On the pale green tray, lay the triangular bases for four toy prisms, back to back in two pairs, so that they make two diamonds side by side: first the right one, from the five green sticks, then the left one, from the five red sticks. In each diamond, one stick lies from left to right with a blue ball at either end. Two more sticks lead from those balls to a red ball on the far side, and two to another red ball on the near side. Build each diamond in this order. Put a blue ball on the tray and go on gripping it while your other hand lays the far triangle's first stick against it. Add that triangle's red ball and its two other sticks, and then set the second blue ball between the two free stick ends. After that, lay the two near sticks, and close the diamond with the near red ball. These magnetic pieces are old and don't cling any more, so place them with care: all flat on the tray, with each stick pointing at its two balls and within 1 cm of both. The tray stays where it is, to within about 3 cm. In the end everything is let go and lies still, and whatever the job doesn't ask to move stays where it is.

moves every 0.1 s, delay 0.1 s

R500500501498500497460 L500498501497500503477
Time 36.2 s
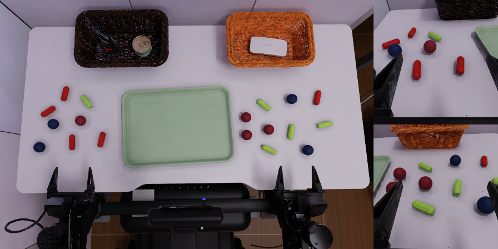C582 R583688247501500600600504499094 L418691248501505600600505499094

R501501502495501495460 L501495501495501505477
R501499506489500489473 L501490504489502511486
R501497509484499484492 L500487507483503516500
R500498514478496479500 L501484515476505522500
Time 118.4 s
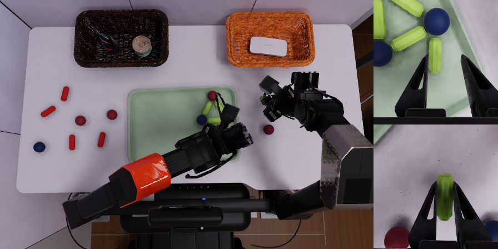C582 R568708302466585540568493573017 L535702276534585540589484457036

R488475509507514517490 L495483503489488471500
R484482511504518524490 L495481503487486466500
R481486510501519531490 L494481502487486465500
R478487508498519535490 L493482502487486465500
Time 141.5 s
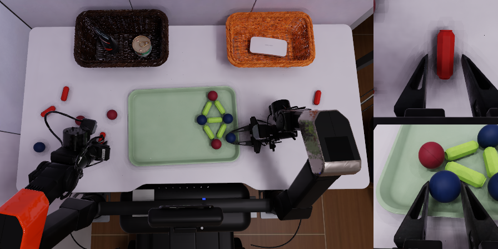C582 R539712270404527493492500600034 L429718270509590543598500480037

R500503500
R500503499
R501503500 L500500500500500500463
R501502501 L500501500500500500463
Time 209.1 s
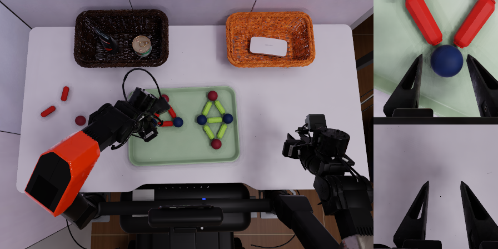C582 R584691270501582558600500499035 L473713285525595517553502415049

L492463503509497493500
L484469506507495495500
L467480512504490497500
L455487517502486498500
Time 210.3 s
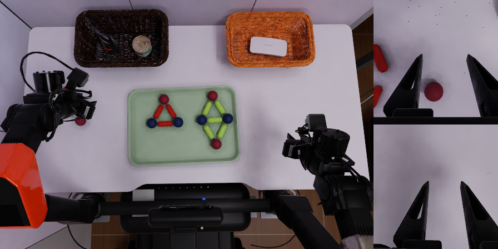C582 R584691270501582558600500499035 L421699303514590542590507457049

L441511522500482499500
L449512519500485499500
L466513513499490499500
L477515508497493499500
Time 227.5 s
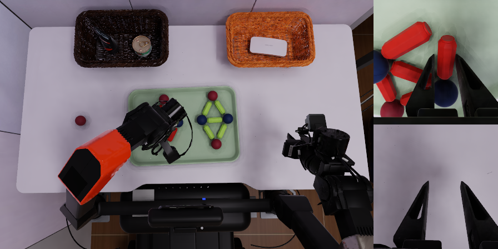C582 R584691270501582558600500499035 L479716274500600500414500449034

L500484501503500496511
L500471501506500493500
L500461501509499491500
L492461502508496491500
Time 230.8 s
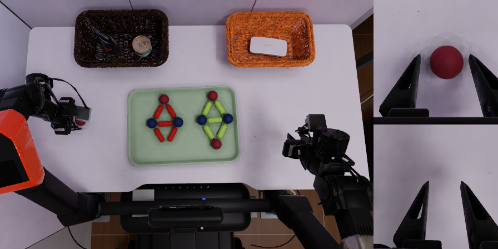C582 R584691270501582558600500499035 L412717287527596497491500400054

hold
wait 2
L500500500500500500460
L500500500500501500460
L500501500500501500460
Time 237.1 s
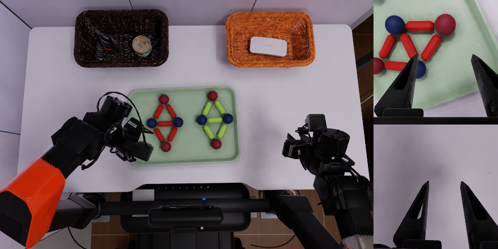C582 R584691270501582558600500499035 L471695267559580499466524409060

L458486504492456478500
L459489504493456478500
L464492503494462481500
L469494501495468484500
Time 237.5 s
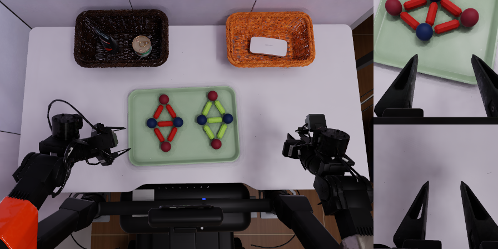C582 R584691270501582558600500499035 L456691269573562531531510406060

L479495501498479489500
L486496500500487494500
L494497500500494497500
L499498499
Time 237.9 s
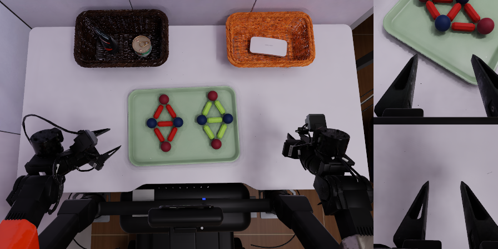C582 R584691270501582558600500499035 L448690269569554548557500418060

L501498499
L501498499
L501498499
hold
hold
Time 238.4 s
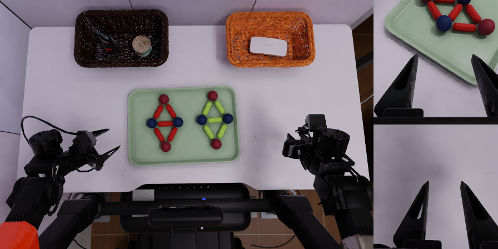C582 R584691270501582558600500499035 L448689269569553549558500418060

hold
hold
hold
hold
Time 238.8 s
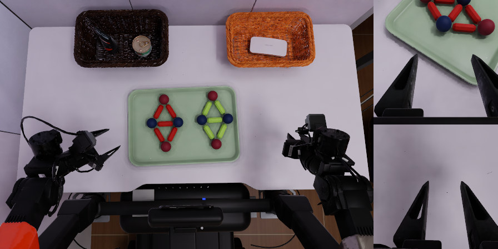C582 R584691270501582558600500499035 L448689269569553549558500418060

hold
hold
hold
hold
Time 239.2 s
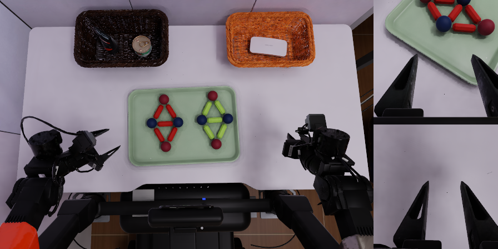C582 R584691270501582558600500499035 L448689269569553549558500418060

hold
hold
hold
hold
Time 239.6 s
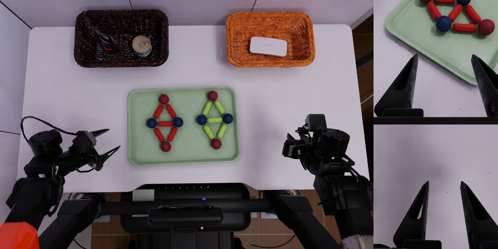C582 R584691270501582558600500499035 L448689269569553549558500418060

done
